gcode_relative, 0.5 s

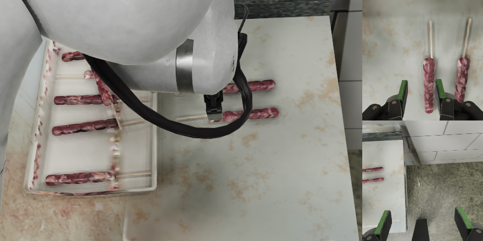R 350 -315 550, 48 1 -88, 0 -100 -1, 91. L 458 61 84, 0 0 -100, 100 8 0, 44. Camera -8 5 856, 48 14 -86, 6 -99 -12

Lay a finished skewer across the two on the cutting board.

T2 G91 G1 X-24.8 Y55.4 Z1.0
